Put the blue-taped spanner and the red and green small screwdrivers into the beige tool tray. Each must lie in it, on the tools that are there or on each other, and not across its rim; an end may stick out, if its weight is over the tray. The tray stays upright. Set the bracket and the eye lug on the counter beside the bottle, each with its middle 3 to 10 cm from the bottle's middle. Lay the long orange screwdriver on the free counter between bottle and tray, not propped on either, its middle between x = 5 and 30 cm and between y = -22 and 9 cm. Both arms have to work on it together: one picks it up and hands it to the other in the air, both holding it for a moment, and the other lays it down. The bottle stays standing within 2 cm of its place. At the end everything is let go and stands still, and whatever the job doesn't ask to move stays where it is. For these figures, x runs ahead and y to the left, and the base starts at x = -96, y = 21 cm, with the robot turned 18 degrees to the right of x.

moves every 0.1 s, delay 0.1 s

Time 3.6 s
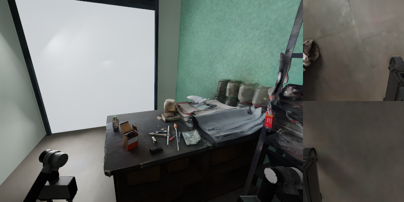C518 R607669334500600501600500501082e619656271 L395668352499600499600501502082e390650285 E500517

R500483500e500483500 L500482501e500482500
R500483500e500483500 L500482501e500482501
R500482500e500482500 L500482500e500482500
R500482500e501482500 L501482501e500482500
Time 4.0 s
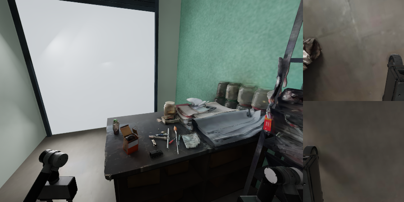C518 R607669334500600501600500501082e619656271 L395668352499600499600501502082e390650285 E500517

R500482500e500482500 L501482501e501482500
R500482500e500482500 L500482500e501482500
R500482499e500482500 L500482500e500482500
R500482499e500483500 L500482501e500482500
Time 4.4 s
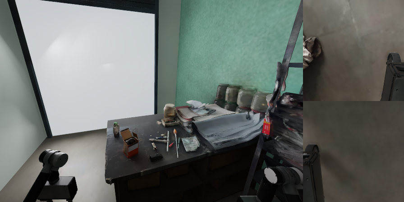C518 R607669334500600501600500501082e619656271 L395668352499600499600501502082e390650285 E500517

R500483500e500482500 L500482501e500482500
R500483500e500482500 L501482501e500482500
R500482500e500482500 L501483500e500482500
R500482500e500482500 L500482500e501482500
